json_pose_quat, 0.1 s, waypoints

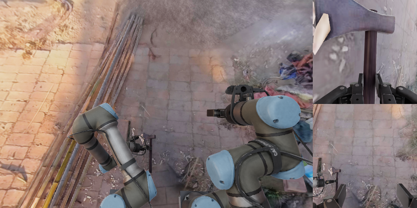R 367 -259 782, 46 1 -89, -2 -100 -2, 87. L 397 82 53, 11 -79 -61, -1 -61 79, 25. Camera 66 9 1353, 52 2 -86, 2 -100 -1
{"right": {"position": [0.367, -0.259, 0.782], "rotation": [0.008, -0.972, 0.010, -0.236], "gripper": 0.087}, "left": {"position": [0.397, 0.082, 0.053], "rotation": [0.440, 0.896, 0.021, 0.054], "gripper": 0.025}}

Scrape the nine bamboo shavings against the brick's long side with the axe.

{"left": {"position": [0.402, 0.146, 0.053], "rotation": [0.440, 0.895, 0.022, 0.064], "gripper": 0.000}}
